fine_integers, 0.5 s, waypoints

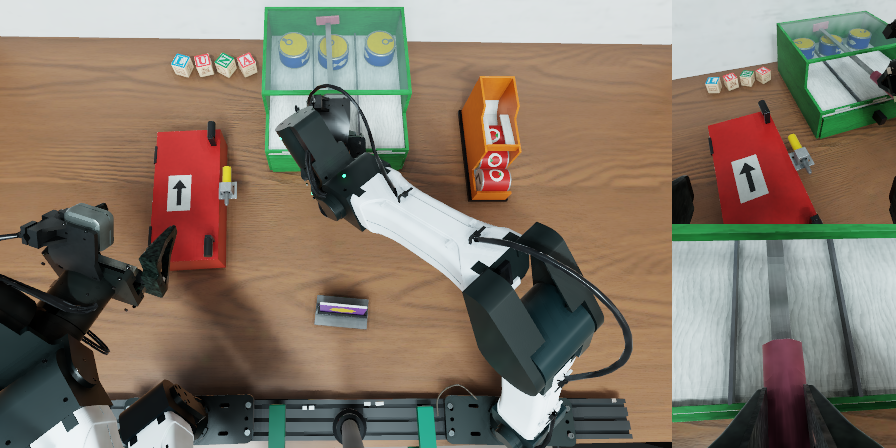R 444 29 128, 74 -1 -67, 4 -100 7, 19. L 247 279 260, 89 -29 -34, -30 -95 1, 94. Camera 72 39 785, 32 -2 -95, 0 -100 3
44426,2898,12760,28294,1050,12536,1868,24721,27921,25990,24041,-3659,16805,9380

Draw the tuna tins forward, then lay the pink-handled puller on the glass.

34743,1456,13050,28076,679,12588,0,24718,27913,25983,24042,-3667,16805,9380
